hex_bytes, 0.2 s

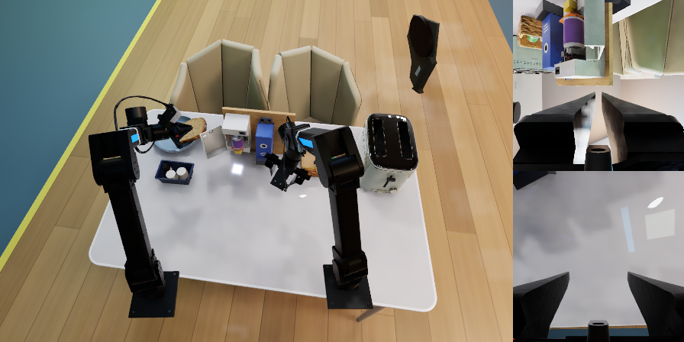R 67 936 561, -23 97 -4, 86 19 -47, 69. L -264 831 713, 76 42 51, -55 -1 83, 7. Camera 1101, -2 84 53, 100 3 0

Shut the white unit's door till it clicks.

8008008008008008002A591C8648AD88776D81AEBC
